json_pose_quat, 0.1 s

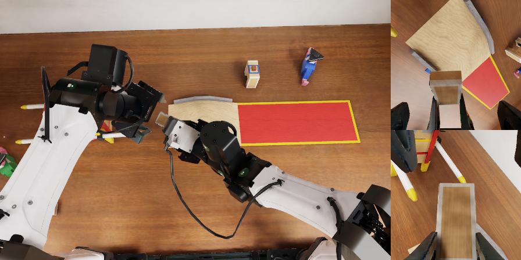R 326 67 151, 65 63 -43, 76 -49 42, 31. L 340 116 197, 25 -44 -86, 74 -49 46, 74. Camera 66 30 793, 36 -1 -93, -3 -100 0
{"right": {"position": [0.326, 0.067, 0.151], "rotation": [0.075, -0.684, -0.498, -0.528], "gripper": 0.031}, "left": {"position": [0.340, 0.116, 0.197], "rotation": [0.260, 0.863, 0.432, 0.014], "gripper": 0.074}}

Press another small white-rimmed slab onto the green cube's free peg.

{"right": {"gripper": 0.000}, "left": {"position": [0.341, 0.111, 0.173], "rotation": [0.248, 0.864, 0.439, 0.008], "gripper": 0.075}}
